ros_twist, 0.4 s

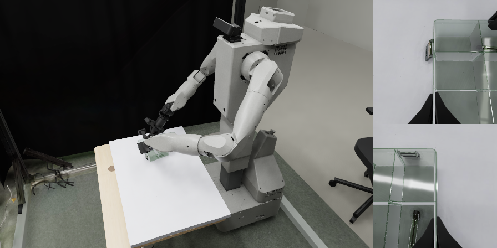R 524 -183 38, 63 10 -77, 16 -99 0, 3. L 596 -60 48, 11 -66 -74, -99 -16 1, 3. Camera 811 1260 1131, -29 -77 -56, -94 35 0

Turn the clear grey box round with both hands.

right_twist: {linear: {x: 0.000, y: -0.002, z: 0.003}, angular: {x: 0.00, y: 0.00, z: -0.01}}
right_gripper: {position: 0.020}
left_twist: {linear: {x: -0.001, y: -0.003, z: 0.005}, angular: {x: -0.02, y: 0.02, z: 0.01}}
left_gripper: {position: 0.000}
